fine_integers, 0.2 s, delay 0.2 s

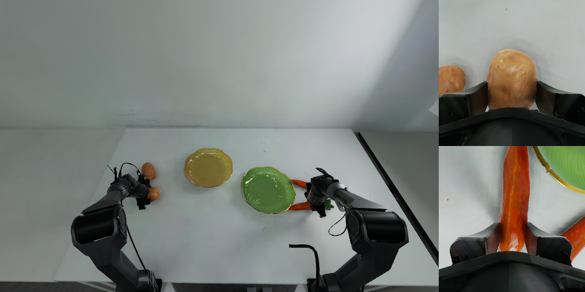R 310 -352 28, 12 -19 -97, 98 17 9, 31. L 355 373 39, 35 -6 -93, -93 -16 -34, 57. Camera -89 42 851, 67 1 -74, 1 -100 -1
30994,-35214,2823,18941,22189,-983,3103,35529,37298,3854,-22066,19024,-4609,5738

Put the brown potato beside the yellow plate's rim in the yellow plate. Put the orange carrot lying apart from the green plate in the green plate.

29691,-35487,3830,18935,22188,-928,0,35141,37008,4882,-21904,19232,-4509,1680
